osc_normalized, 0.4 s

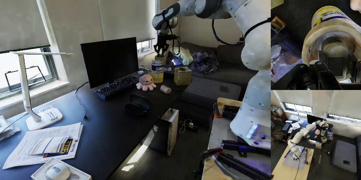R 616 -499 245, 9 -6 -99, 65 76 1, 34. Camera 154 625 504, 50 -75 -44, -85 -53 -5

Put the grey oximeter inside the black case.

[-0.101, 0.214, 0.264, -0.047, -0.007, 0.089, 1.00]
